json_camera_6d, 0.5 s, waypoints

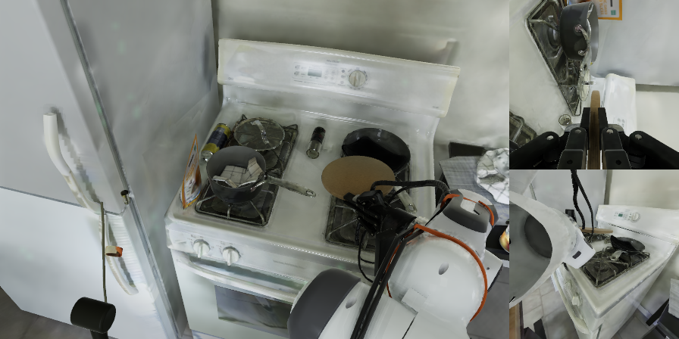R 230 73 1004, -64 -39 67, -14 -79 -59, 11. Camera 970, 0 -69 -73
{"arm": {"position": [0.230, 0.073, 1.004], "rotation": [-0.758, 0.468, -0.453, -0.137, -0.795, -0.591], "gripper": 0.011}}

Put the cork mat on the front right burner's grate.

{"arm": {"position": [0.246, 0.145, 1.062], "rotation": [-0.741, 0.488, -0.462, -0.139, -0.784, -0.605], "gripper": 0.000}}
